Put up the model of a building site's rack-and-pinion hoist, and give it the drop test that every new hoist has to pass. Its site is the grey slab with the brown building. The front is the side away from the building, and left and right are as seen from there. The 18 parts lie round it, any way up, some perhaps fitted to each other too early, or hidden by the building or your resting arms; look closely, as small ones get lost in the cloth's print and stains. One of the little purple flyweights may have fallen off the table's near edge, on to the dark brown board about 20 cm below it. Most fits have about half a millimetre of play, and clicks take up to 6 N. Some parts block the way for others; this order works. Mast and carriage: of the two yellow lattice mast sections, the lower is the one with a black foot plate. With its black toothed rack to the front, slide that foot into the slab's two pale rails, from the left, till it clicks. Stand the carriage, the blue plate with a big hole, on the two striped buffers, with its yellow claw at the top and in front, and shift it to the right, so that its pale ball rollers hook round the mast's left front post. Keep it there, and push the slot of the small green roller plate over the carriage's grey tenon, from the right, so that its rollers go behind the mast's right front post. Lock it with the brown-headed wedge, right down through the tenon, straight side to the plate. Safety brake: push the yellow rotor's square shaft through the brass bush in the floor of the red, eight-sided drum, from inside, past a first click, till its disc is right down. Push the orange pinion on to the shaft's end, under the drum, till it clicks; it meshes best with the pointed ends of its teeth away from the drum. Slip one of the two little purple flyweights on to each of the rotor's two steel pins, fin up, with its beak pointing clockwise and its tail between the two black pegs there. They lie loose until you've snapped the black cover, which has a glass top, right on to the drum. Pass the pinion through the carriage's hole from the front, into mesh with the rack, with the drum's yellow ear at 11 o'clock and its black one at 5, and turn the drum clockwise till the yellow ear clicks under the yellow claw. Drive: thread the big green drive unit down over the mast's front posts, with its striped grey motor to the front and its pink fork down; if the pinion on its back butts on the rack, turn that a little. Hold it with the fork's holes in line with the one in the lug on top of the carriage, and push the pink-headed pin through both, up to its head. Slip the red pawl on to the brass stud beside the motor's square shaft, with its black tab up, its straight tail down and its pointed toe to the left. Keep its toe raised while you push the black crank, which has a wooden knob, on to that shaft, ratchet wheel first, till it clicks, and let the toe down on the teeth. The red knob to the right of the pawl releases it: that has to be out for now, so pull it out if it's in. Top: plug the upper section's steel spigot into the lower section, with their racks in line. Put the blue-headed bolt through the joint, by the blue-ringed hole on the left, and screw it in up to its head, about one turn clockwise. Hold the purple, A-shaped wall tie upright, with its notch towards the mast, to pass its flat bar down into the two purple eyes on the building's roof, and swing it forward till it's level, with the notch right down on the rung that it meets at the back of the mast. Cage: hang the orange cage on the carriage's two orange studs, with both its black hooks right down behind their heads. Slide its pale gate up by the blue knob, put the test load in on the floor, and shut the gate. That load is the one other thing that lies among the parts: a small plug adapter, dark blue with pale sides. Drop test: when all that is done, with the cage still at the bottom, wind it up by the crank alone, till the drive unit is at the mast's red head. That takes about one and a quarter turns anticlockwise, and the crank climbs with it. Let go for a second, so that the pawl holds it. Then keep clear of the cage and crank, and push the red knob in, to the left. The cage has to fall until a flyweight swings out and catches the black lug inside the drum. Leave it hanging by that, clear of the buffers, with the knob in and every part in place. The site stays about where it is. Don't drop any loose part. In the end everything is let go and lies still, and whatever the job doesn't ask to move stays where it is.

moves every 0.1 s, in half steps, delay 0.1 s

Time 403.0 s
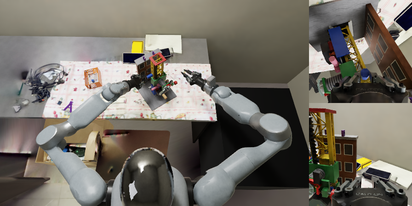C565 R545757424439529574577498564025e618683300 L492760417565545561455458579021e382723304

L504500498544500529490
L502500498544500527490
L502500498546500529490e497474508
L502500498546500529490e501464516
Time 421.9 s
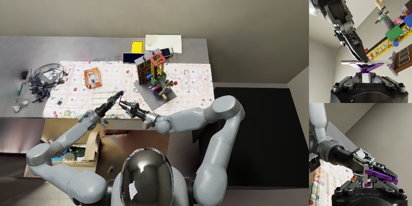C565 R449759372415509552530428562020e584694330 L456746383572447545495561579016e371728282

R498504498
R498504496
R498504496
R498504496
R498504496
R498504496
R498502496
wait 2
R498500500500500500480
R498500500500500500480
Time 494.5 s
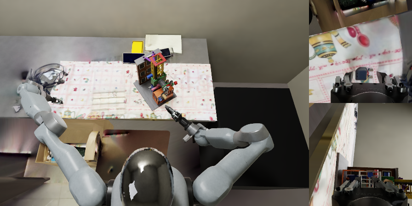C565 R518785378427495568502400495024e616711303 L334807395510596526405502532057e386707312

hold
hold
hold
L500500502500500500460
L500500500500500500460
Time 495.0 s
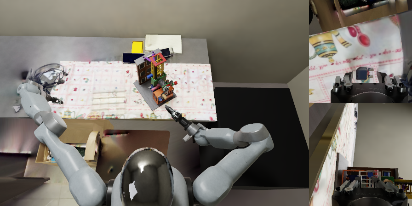C565 R518785378427495568502400495024e616711303 L334807395511596526405502531052e386707312

L502500500500500500460
L502500502500500500460
L500502500500500500460
L500500500500500500460
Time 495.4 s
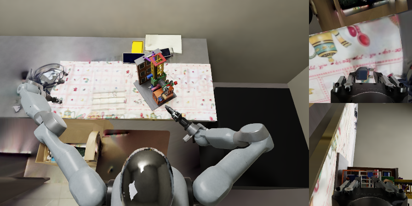C565 R518785378427495568502400495024e616711303 L334807395510596526405502531041e386706312

hold
hold
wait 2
R484498497484496507525 L508480499
R470496496471492512525 L514458499
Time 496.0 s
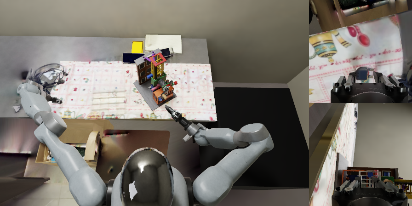C565 R518785378426496568503400498028e616711303 L334807395510596526405502531041e385704312

R468490498475492512517 L544468491502500498490
R474490498481494509500 L569492481
R476494498480494507500 L588504474498500498490
R482492499488496505500 L565508482
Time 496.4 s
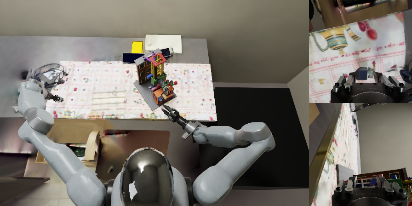C565 R512785377423503564510402516049e616708303 L341799395508595529405499530041e382685308

R482490501488496507500 L563504482500502496490
R478494499483494509500 L565498484
R474490500481494509500 L579492485502500500490
R480492501488496505500 L559500486
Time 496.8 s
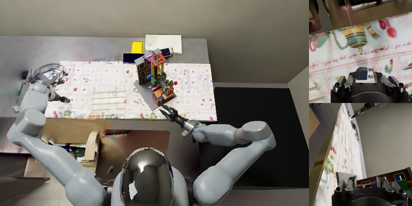C565 R509785377421506561514405528049e616707304 L354798393508595530405498530041e380675303

R480492499488496505500 L559500484e508468493
R476494498482496507500 L561494486500498500490e510462493
R472490498481494509500 L577490489502500500490
R480490499488494507500 L555498486
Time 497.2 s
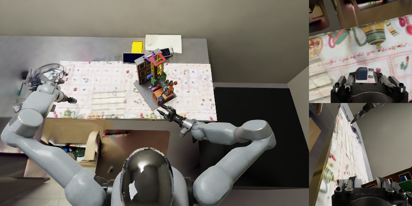C565 R505784376419510558517410540049e616705305 L366797391507595531404498529041e381668301

R482492501488496507500 L555498484500500500490
R478494499482496507500 L563492488
R472492500480494507500 L581490487502500500490e516466497
R480490501488496507500 L555494490e518472505
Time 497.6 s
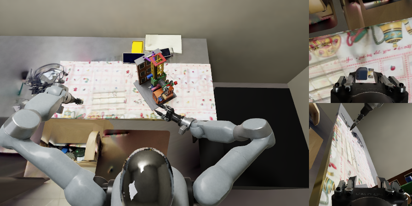C565 R501784376417513554520417551049e615704306 L378795389506594533404497528041e382663298

R480492499488496507500 L551496487
R478496499482494507500 L557494486502500502490
R474492500480492507500 L577490487
R484492503488496505500e498502500 L557494490
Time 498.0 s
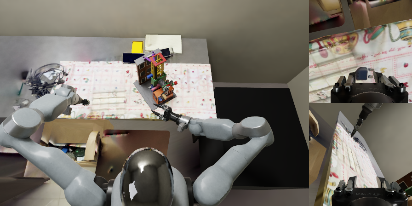C565 R497783375414515549522425562049e614703308 L389793387505594534404495527041e384658298

R482492501488496505500e498506500 L555494490502500500490
R480496499483496509500 L562490492
R476494500483496509500 L581488487502500500490e525476508
R482498499488496505500 L554492492e521482509
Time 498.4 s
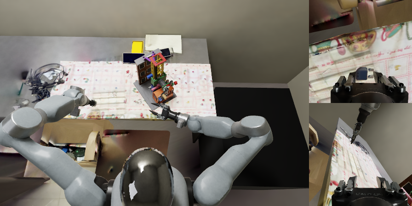C565 R493782375412515544524434571049e613703309 L401792385505593536404495526041e386655298

R482496499486494505500 L553494488
R478494501482494507500 L559492490502500502490
R474492500483494509500e494510504 L580488491
R484494501488496505500e502514498 L553494490502502500490
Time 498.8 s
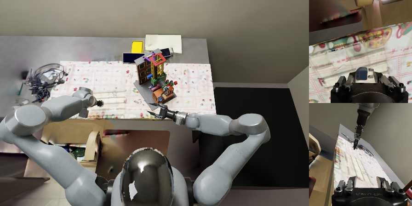C565 R489781374409516539524444579049e611703311 L412790383503593537404493526041e390652300

R484496501486498505500 L551492491
R482496501482496507500 L561490490502498502490
R474494496483494509500 L580486491
R484496501488496505500e500518498 L553492490
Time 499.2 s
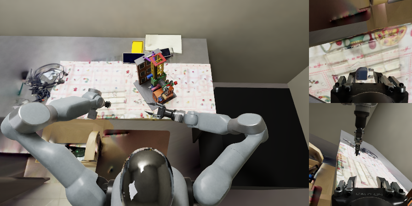C565 R486781373408516534524455586049e610705312 L424788381502592539403492525041e394650302

R482496499488496505500e502524494 L549494491502500500490
R482496503483498509500 L561492490504498502490
R476496500481496509500 L579490487
R482498499486496505500 L553496488
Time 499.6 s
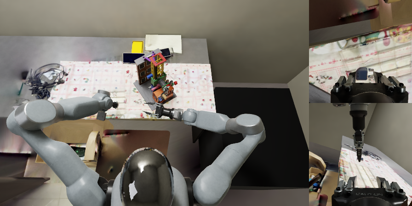C565 R482780373406515530524467591049e609708312 L436786380501591540403491524041e400648305

R482496499486496505500e498524496 L550494493502500502490
R480496499482494507500e498532494 L561492490
R480496501483496509500 L575490487502502500490
R484500503488498505500 L549494491
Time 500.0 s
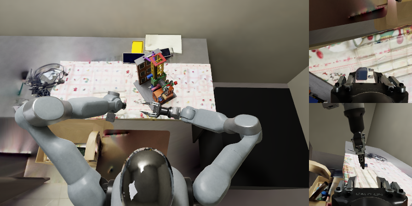C565 R478779372404514525522479595049e608712312 L448784378500591542403490523041e406646308

R490500499494498502500 L542496491
Re505518490 L540496493502500502490
Re507522486 L540496493
L532498492
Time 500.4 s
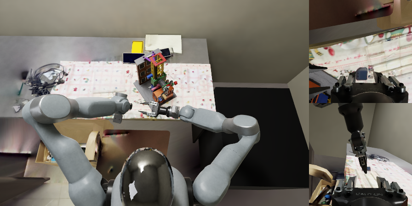C565 R476779372404513523521483596049e607714313 L456782377500590543403489523041e411645311

L524498496
L520498497
L518500497
Re507518487 L518500497
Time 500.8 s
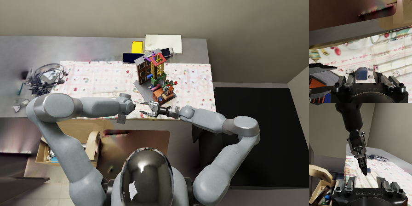C565 R476779372404513523521483596049e607715311 L460782376500590543403489523041e414645312

Re507520486 L518500497502500500490
L516498499
L512500495
L506500498e494508504
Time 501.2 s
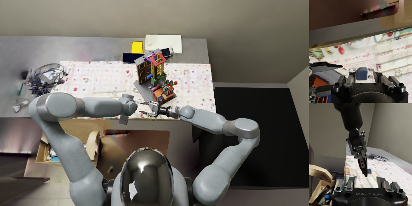C565 R476779372404513523521483596049e608718310 L463781375500590544403489523041e415645313

Le492508505
hold
hold
hold
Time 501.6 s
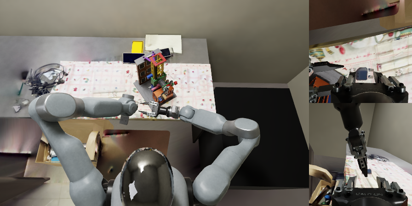C565 R476779372404513523521483596049e608718310 L464781375500590544403489523041e415646313

hold
R484502505502500498495
R470504508502502498495
R464502508
R474500506502500500500
R480502505e490518503
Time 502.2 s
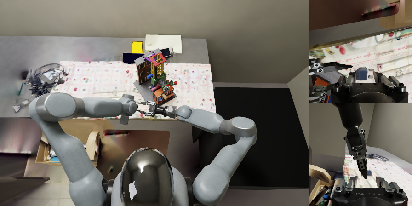C565 R472780374404514524521482596045e605719312 L464782375500590544403489523041e415646313

R482502505e492520501
R482500503
R482502503
R482500503
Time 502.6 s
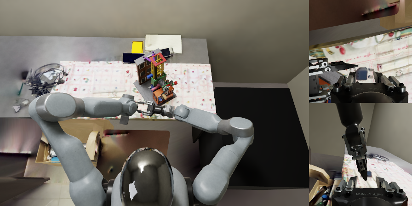C565 R468780375404514524521482596045e604722313 L464782375500590544403489523041e415646313

R482502503
R488500503
R494500500
Re500510496
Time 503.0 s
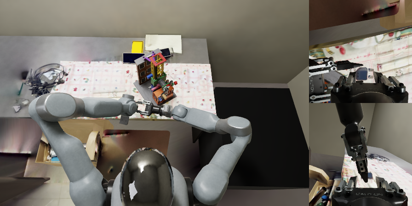C565 R466781375404514524521482596045e602722314 L464782375500590544403489523041e415646313

Re500510496
hold
hold
hold
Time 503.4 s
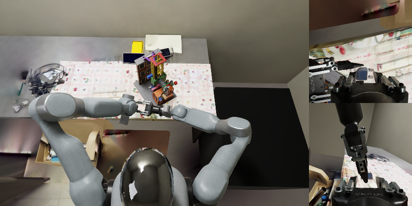C565 R466780375404514524521482596045e602723313 L464782375500590544403489523041e415646313

R500500500500500500460
R500500500500500500460
R500500500500500500467
R500500500500500500473
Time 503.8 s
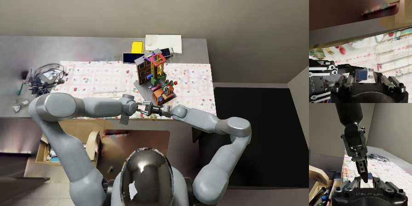C565 R466780375404514524521482596028e602723313 L464782375500590544403489523041e415646313

R500500500500500500473
R500500500500500500473
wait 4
L500500500500500500514
L500500500500500500510
L500500500500500500508
hold
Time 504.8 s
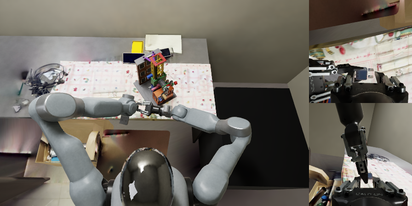C565 R466781375404514524521482596028e602723313 L464782375500590544403488523049e414646313

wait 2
L499474490502500498500
L499446480502498496500
L491434493511496483500
L484436507518494473500
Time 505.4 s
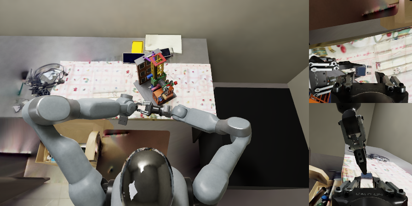C565 R466781375404514524521482596028e603723313 L464774374503589546403492522050e410643308

R528506502498510502490 L476448504516492473500
R558512502494520502490 L482454503515494477500
R570520495492522501490 L484460503513496479500
R565520488492522501490 L482458505515494479500
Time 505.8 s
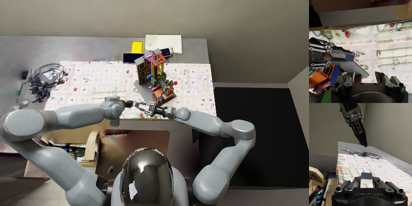C565 R474782377407514533531484594028e607723309 L460763376516581557402507517050e394643294

R565520486492524501490e544504445 L482456507515494477500
R561520484492522501490e541504447 L484460505513496479500
R561514488492522501490 L482456507515494479500
R564514492492524501490 L482452507515494477500
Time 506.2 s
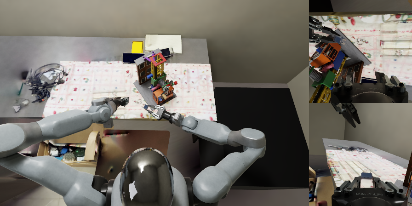C565 R488786376414516549547488587028e616723298 L457754378526571566403521515050e382647283

R555514490492522503490 L484460505513494479500
R554520492492524503490 L482456507515494477500
R560524498492528501490 L482450507516494475500
R546522495492520501490 L484462507513494481500
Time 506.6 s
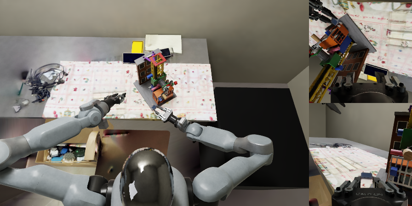C565 R501789376425518563563493577028e621722291 L454744379534558574408536515050e371655271

R540524503492520501490 L486460507513494481500
R543526515492524501490 L485454509515494477500
R537524512492520501490 L484460507513496479500
R525518514494516500490 L490482503505498490500
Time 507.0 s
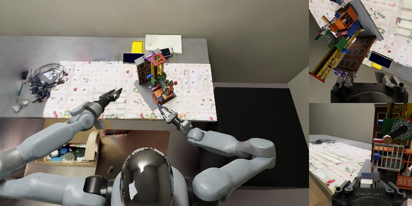C565 R511794378436521574575497566028e622723288 L451735381539544581414548515050e365665261

R517516519496512500490 L498496500
R511514517498510502490
R511512515498510500490
R507510512498506500490
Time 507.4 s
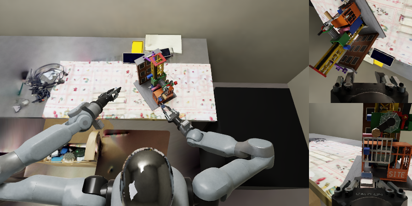C565 R515797382443523579581499559028e622724288 L450734381540542582415550515050e363668259

R505506510498504500490
R507508510498506500490
R505508510498506502490
R505508510498506502490
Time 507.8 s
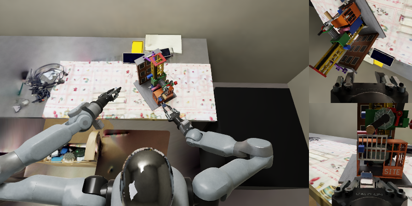C565 R516798384446524581583500555028e621725289 L450734381540542582415550515050e363668259

R505504508
hold
hold
hold
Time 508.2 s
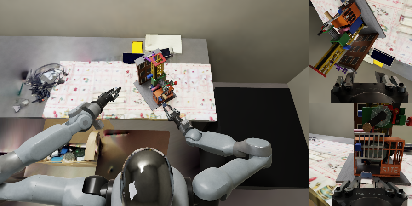C565 R517799385448524582584500554028e620726289 L450734381540542582415550515050e363668259

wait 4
R495500510502500496490
R489500521504500494490
R484498527
R484498531
R484500531
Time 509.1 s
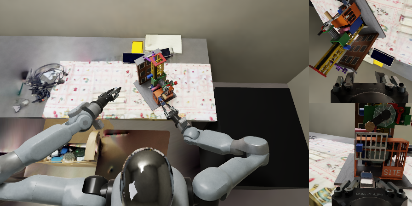C565 R515800389449524582584498553028e618727292 L450734381540542582415550515050e363668259

R486500527
R491500517
R493500514
R491500515
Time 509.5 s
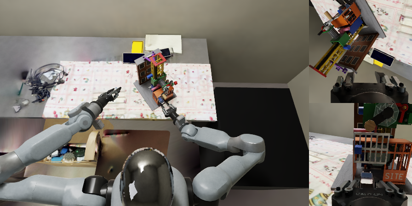C565 R512800393449524582585498553028e616729295 L450734381540542582415550515050e363668259

R491498515
R493498514
R493498514
R495498510
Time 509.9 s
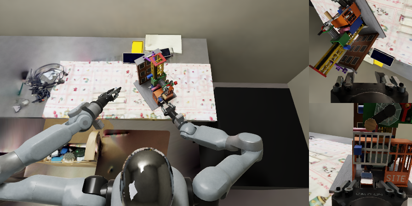C565 R511800395449524582585498553028e614730296 L450734381540542582415550515050e363668259

R495500508
R495502510
R496500506
hold
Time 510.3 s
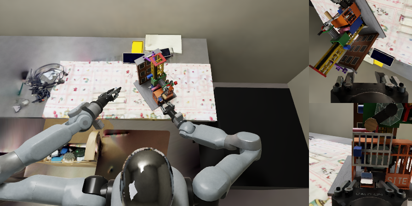C565 R509800397449524582585498553028e613730298 L450734381540542582415550515050e363668259

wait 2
R500500500500500500514
R500500500500500500508
R500500500500500500506
hold
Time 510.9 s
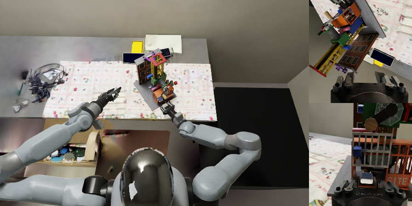C565 R509800397449524582585498553035e613730297 L450734381540542582415550515050e363668259

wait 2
R515494477
R529486454
R524460440
R508436437498500504500
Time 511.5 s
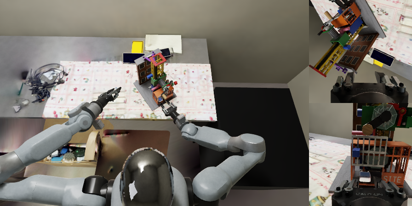C565 R514798392449524583585497553035e617727294 L450734381540542582415550515050e363668259

R494408440500500506500
R492400442500500504500
R490432467
R493474488
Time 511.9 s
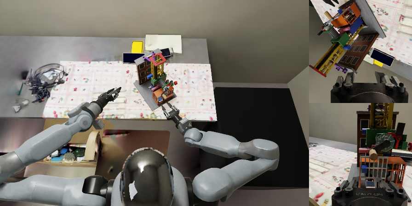C565 R514782381449523583585499552035e624720286 L450734381540542582415550515050e363668259

hold
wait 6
R493502513
R487504521
R486502525
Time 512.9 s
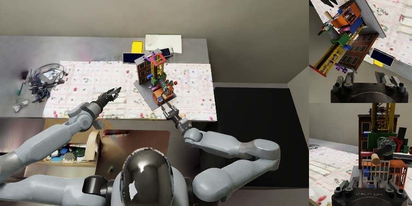C565 R513781381449523583585500553035e624719286 L450734381540542582415550515050e363668259

R489502521
R489502517
R489502515
R491502513
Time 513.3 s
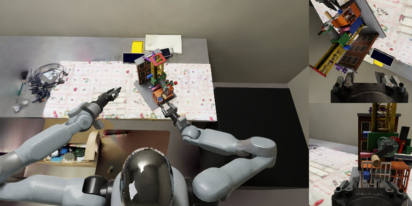C565 R511782385449523583585500552035e622721289 L450734381540542582415550515050e363668259

R491502513
R491502513
R493500509
R496498504
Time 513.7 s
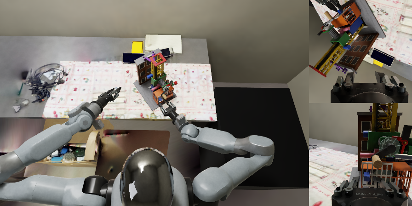C565 R510782387449523583585500552035e621722291 L450734381540542582415550515050e363668259

hold
hold
R498500500498500502465
R498500500498500502465
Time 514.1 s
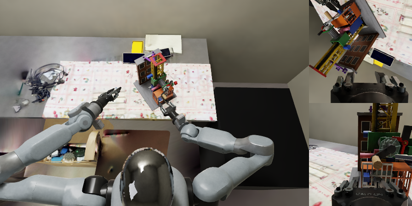C565 R509782388449523583585500552029e621722291 L450734381540542582415550515050e363668259

R498498500500500500477
R498500500500500500487
R500500500500500500487
R500500500500500500487
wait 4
R500514500
R498530502
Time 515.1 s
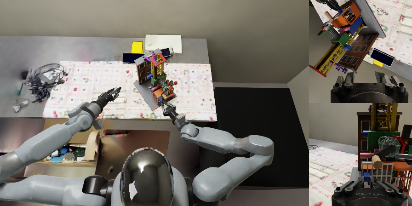C565 R509782388449523583585501552014e621722291 L450734381540542582415550515050e363668259

R500526502
R500522500
R500522500
R500524500
